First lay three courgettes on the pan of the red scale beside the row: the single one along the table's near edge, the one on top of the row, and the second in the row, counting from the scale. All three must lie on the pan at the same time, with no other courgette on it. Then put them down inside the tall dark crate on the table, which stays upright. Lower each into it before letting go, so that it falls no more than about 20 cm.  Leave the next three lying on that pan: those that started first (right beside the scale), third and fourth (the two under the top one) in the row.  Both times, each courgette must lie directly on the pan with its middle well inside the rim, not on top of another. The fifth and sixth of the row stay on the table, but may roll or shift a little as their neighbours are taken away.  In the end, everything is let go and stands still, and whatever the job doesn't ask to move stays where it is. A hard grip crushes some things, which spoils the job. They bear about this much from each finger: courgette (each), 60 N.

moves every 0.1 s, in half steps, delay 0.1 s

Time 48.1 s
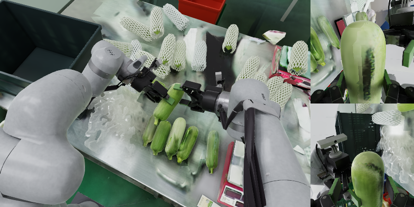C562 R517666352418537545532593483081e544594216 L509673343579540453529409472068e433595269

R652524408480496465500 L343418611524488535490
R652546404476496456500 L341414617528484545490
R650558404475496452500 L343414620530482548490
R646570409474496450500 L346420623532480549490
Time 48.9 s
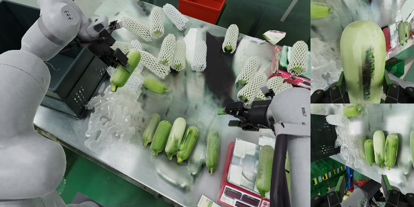C562 R562674328443576530569565467072e546591206 L464659375559579483566441454068e425593268

R651584421473494448500 L333448622531476556490
R652584423473494448500 L328456620531474556490
R650584424473494448500 L324462617531474556490
R649590422474494450500 L319470611531474556490
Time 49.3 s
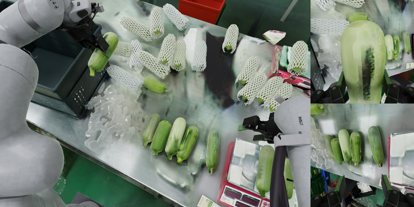C562 R585683316465592518584539462072e547591205 L441653391538592504582468453068e424593269

R648598423474494450500 L314472604531474556490
R635602429474494455500 L310474595531474556490
R623606436475492456500 L308476590531474556490
R595604452481492471500 L307492583524478546490
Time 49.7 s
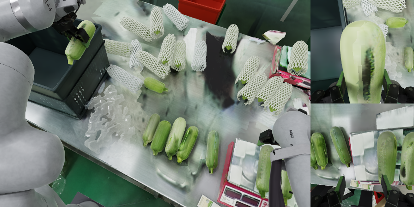C562 R607692304490599507591512459072e549591205 L415651404512596524591499459068e423594270

R572602465487494484500 L309510576517482534490
R549588477491494493500 L321550569510486522490
R538576481491494495500 L333586568503492518490
R526560489494492496500 L379624559493496509490
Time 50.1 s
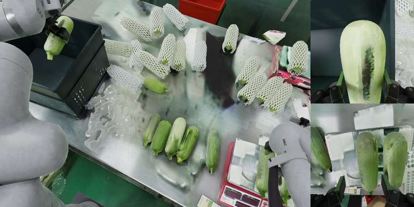C562 R616701299499600502591502458072e551592207 L389655413496594533593515467068e424596275

R516546491495490498500 L419654550484498503490
R512538493495490498500 L457672541473498499490
R511536491495490498500 L475676537465498495490
R511536491495490498500 L482672534461500495490
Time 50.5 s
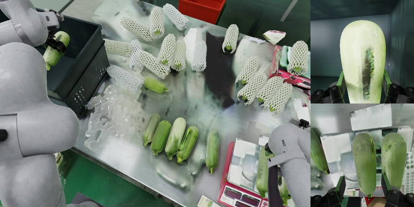C562 R617703299499600502591501458072e552593209 L378680415496597524594512467068e425604288

R511536491495490498500 L483670531457500492490
R509532492496492500500 L482662529460500493490
R507524497496494500500 L480654528462500493490
R506514499 L481628526468500492490
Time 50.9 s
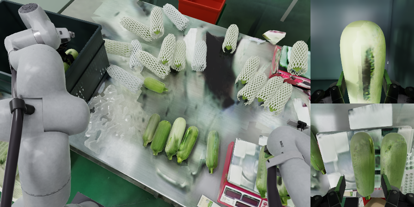C562 R618707298500600500592500461072e552593210 L379707416499600504594502466068e424617304

R503502503 L482606523473500492490
R502494504 L483570521482500495490
R502490504 L486544517489498496490
R502492504 L490518513494498496490
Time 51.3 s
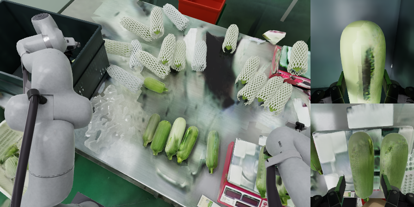C562 R619709298500600499592500462072e553594211 L377725417501600492593497464068e420631313

R499494503 L493502509494496496490
R497496499 L494496507496496495490
R497498497 L492496506496496495490
R497498497 L491498504496496495490
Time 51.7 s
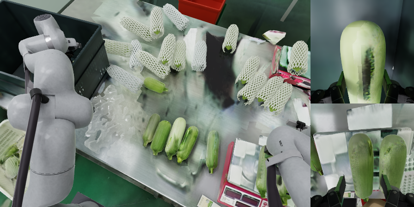C562 R619708298501600500592499462072e553594211 L378726418500600492593497464068e420633315

R497498497 L490500502496496495490
R497498497 L489500505497496497490
L494496511
L502492514
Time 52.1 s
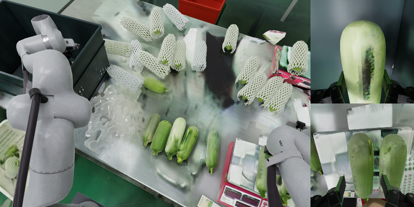C562 R619708298500600500592500462072e553594211 L376727417503599489594494466068e418635315

L506490513
L508490508
L503494501
L501498497
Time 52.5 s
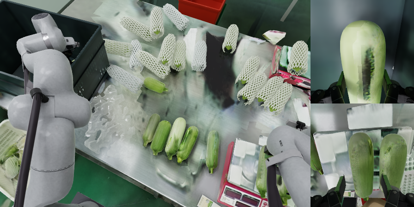C562 R619708298500600499592500462072e553594211 L376726419503599490594494466068e417636316

L500500496
L499500494
L499500494
L499500494
L499500494
L499500494
L500500496
L500500496
L500498496
hold
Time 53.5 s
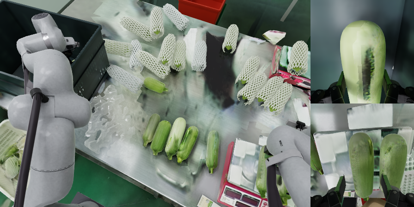C562 R619708298500600499592500462072e553594211 L376727419503599490594494466068e417636316

hold
L502496499
L502496499
hold
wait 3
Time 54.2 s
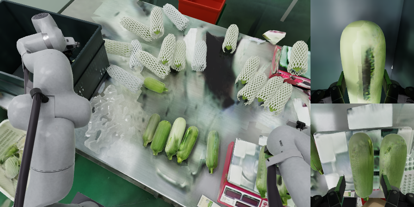C562 R619708298500600499592500462072e553594211 L377726418503599490594494466068e418636316

hold
hold
hold
hold
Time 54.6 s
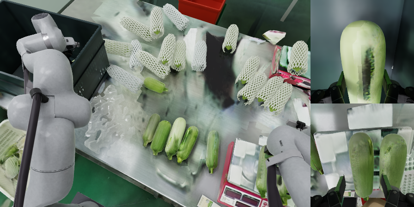C562 R619708298500600499592500462072e553594211 L376726419503599490594494466068e418636316

hold
R496526502
R495550504500496500500
R495566504
R499576507
R504574509502494499500
R507568512
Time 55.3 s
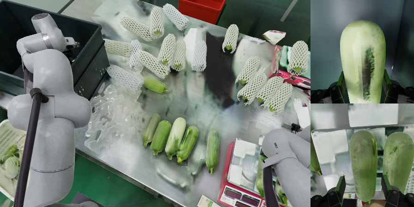C562 R617713297500600499593500462072e553594212 L376726419503599490594494466068e418636316

R510560513
R509554511
R509554511
R509554511
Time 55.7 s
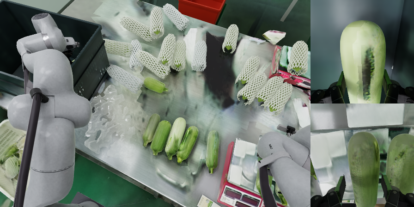C562 R617719297500600498593499463072e555595215 L376726419503599490594494466068e418636316

R508554509
R507556510
R507546510
R507536510
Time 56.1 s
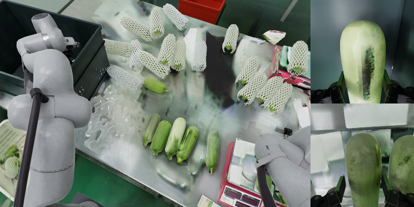C562 R617724297501600498593498463072e556597217 L376726419503599490594494466068e418636316

R507526512503496503500
R507520512505496502500
R507518510
R504514509
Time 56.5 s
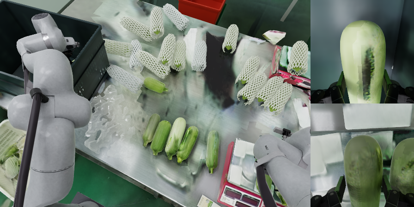C562 R618727298500600499593499464072e557597219 L376726419503599490594494466068e418636316

R502508506
R500502504
R502496504
R502494504
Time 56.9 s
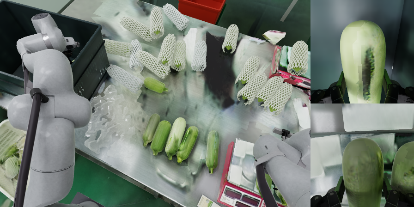C562 R618729298500600500593500464072e558598220 L376726419503599490594494466068e418636316

R501496502
hold
hold
hold
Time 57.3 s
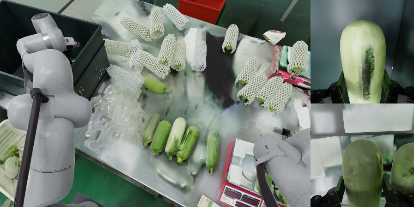C562 R618728299500600500593500464072e558598220 L376726419503599490594494466068e418636316

R497498499498500501460 L498500501500500500520
R497498499498500501460 L498500501500500500520
R497498499498500501460 L500474500504500500520
R497498499498500501460 L501450497507500501514
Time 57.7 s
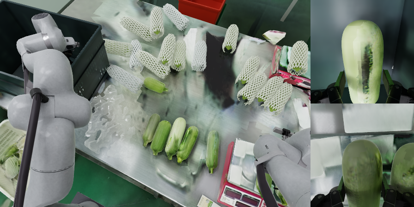C562 R618728299500600500593500464066e558598220 L376726419502600490594495466080e418635315

R492472501498500501460 L502412490519500503500
R487448506498500501460 L505384482527500506500
R465414520501500502490 L512358468535500506500
R443382534503502503490 L520342454540500507500
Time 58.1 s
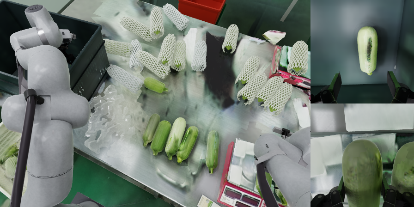C562 R617727299499600499594501465066e557598219 L374711423497600502594503465088e420627311

R403366548512504517490 L524336446543500503500
R372362557519508529490 L527338441545500502500
R353376564523510538490 L531344441545498502500
R349390565523508542490 L534348444545498502500
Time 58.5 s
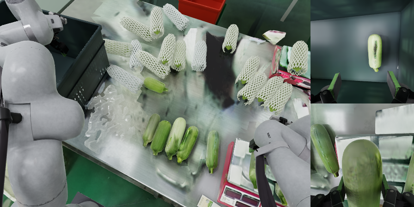C562 R603713308488599504592513464066e553595215 L374682422490596526592519466088e423608293

R349406565523506542490 L560358441532496497500
R351414569523506542490 L583366440518498492500
R352418571523506542490 L619392438507498491500
R351416569523506542490 L645416437503496492500
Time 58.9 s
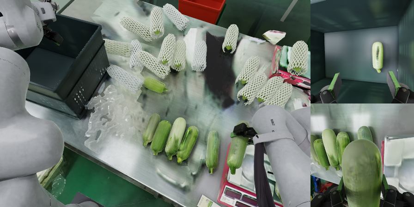C562 R579701320465592516585539464066e549594212 L380657416487590543591528470088e420595274

R351414569524506544490 L670456435489500481500
R353412568522506545490 L686488432480504469500
R353412568522506545490 L687508428468508457500
R354414570522508545490 L683516429461510449500
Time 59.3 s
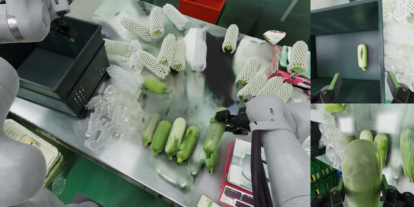C562 R555692332444578527571562468066e547594213 L404647408495592539592520466088e418592263

R355416572522508545490 L684518427455510441500
R355420572521508543490 L683514429455514441500
R366428569518506542490 L678518427455516441500
R377436568517506539490 L675524426456516443500
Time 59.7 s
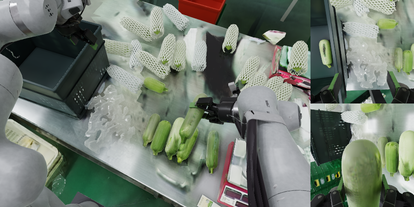C562 R531680343428558537553581475066e545594214 L430649395523596518591485460088e419592263

R404450561514506533490 L670532420456516443500
R424458555512506528490 L665534413456516443500
R451470543506506519490 L659538405455516441500
R469476535504506514490 L654542397454516439500
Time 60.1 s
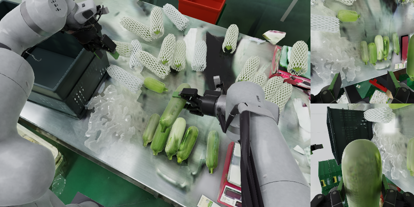C562 R514673350419542541538591481066e544594217 L455652381549587494579453460088e421592265

R487482525501506508490 L650544389454516439500
R497486519502506504490 L647542386454516439500
R503488512 L639538392457514440500
R505490511 L631534400458512444500
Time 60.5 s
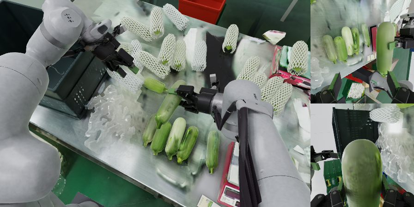C562 R511672352418538542534592482066e544595219 L476658364569566471558425467088e423593267

R505490511 L608528418464508452500
R505490511 L591522432469506459500
R504492509 L566512456478502470500
R502494506 L548506470487498480500
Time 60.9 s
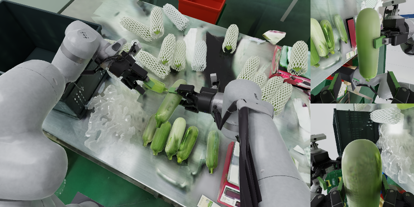C562 R512671353418538543533593483066e544595219 L492663351578545457539411478088e426594269

L529498487492496486500
L520494496495496489500
L515492500495494489500
L515492500495494489500
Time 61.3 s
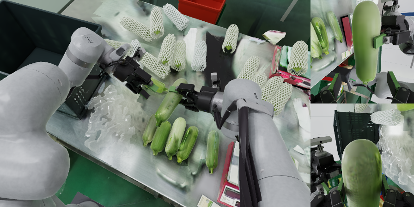C562 R512671354419538544533593483066e544595219 L495664348579542454537409480088e427594269

L515492500495494489500
L513492501496494491500
L511496500497496493500
L506498499
hold
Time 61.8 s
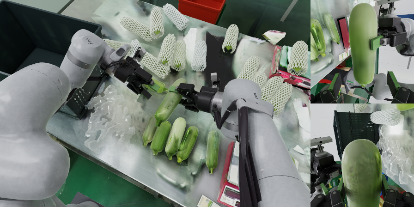C562 R512671354419538544533593482066e544595219 L497663348581538455534408482088e427594269

hold
hold
hold
hold
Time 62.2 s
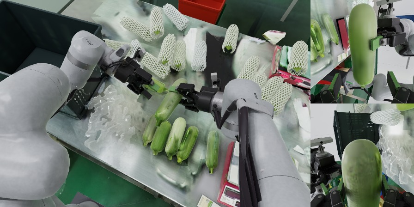C562 R512670354419538544533593482066e544595219 L497663348581537455533407482088e427594269

hold
L522510490502502499500
L546520480502504499500
L567532469502506499500
L580540459501506502500
L571538463
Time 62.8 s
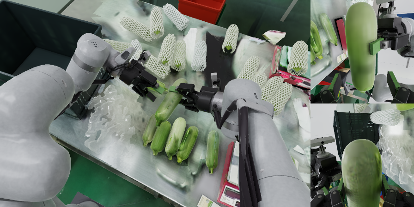C562 R512670354419538544533593482066e544595219 L503665345581537454532407481088e428594269

L556532469
L539522479
L528516484
L518510490
